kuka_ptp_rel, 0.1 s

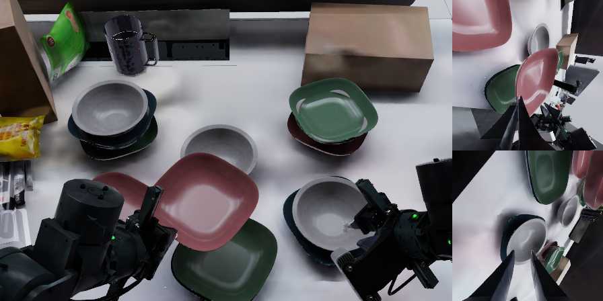R joints 11 76 44 -24 -17 -115, 311 -188 94, 43 40 -81, 60 54 59, 28. L joints -36 78 44 -8 4 -86, 303 78 123, 56 -48 -67, 53 -42 74, 2. Camera 7 0 708, 60 0 -80, -3 -100 -2

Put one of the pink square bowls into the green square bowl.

R: PTP_REL {A1 -1.09, A2 0.85, A3 1.22, A4 -1.42, A5 0.10, A6 -1.51}
R: GRIP(26.9)
L: PTP_REL {A1 -4.07, A2 0.45, A3 -1.68, A4 1.92, A5 -3.84, A6 -3.67}
L: GRIP(0.0)
